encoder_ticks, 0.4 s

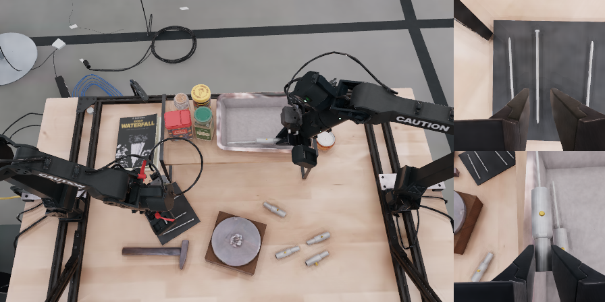R joints -23 80 70 -45 -13 -17, 109 -113 221, 2 60 -80, 100 -3 0, 12. L joints -7 79 36 -34 -12 -39, 6 215 45, 19 -25 -95, -83 -56 -2, 16. Camera -296 31 1046, 42 -1 -91, -3 -100 0
1789,2955,2844,1534,1903,1853,12,1970,2951,2457,1663,1909,1602,16

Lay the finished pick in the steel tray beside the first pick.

1581,3100,2974,1476,1793,1662,0,1970,2951,2458,1663,1909,1602,17
